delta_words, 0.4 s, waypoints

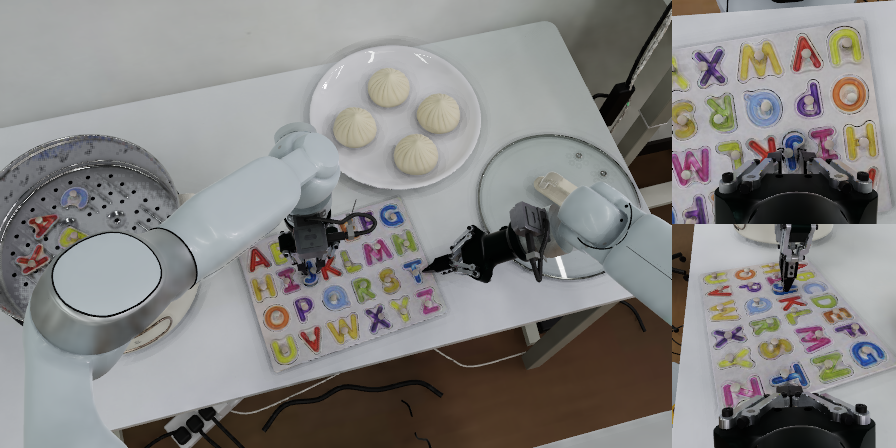R 152 1057 399, -72 70 -1, -2 -1 100, 0. L -41 1048 399, 0 100 -8, -98 -2 -19, 15. Camera 1071, 0 91 42, 100 0 0

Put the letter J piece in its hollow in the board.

R right 2 down 3 near 2 tipaway 0 L right 1 down 4 near 1 tipaway 0 close 15
